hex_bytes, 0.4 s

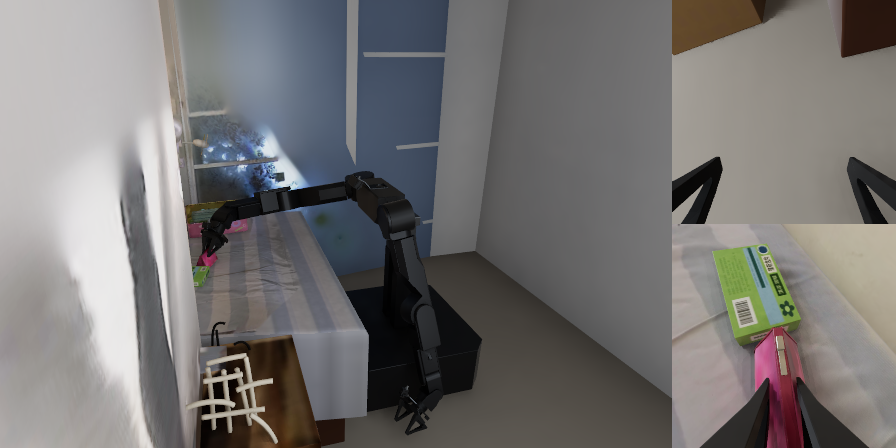R -523 742 1543, -28 67 -69, -95 -10 29, 19. L 251 1288 1202, -71 58 -40, -25 32 91, 99. Base. Camera 796, 0 37 93, 100 0 0

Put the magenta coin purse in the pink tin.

7208FC69577077C91FFFF80080080080080080001E800800800
